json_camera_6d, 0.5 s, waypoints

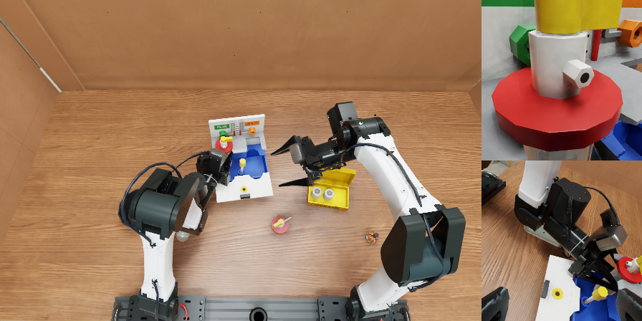R 98 19 746, -90 29 33, -24 -95 19, 76. L -49 -24 942, 41 -77 48, 91 36 -20, 39. Camera 923, -1 -46 -89
{"right": {"position": [0.098, 0.019, 0.746], "rotation": [-0.367, -0.094, -0.925, -0.235, -0.953, 0.190], "gripper": 0.076}, "left": {"position": [-0.049, -0.024, 0.942], "rotation": [0.023, -0.522, -0.853, 0.910, 0.364, -0.198], "gripper": 0.039}}

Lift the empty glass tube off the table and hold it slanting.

{"right": {"position": [0.098, 0.020, 0.746], "rotation": [-0.367, -0.093, -0.925, -0.235, -0.953, 0.189], "gripper": 0.076}, "left": {"position": [-0.052, -0.021, 0.936], "rotation": [0.024, -0.521, -0.853, 0.911, 0.363, -0.196], "gripper": 0.058}}
